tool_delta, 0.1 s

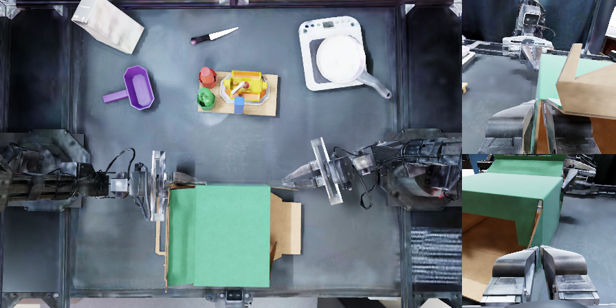R 126 773 -30, -93 21 -28, -29 -1 96, 0. L -70 744 -37, 99 11 0, 1 -12 -99, 2. Camera 852, -1 100 4, 100 1 0

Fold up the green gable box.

R470496507497495503500 L500500500500500500498
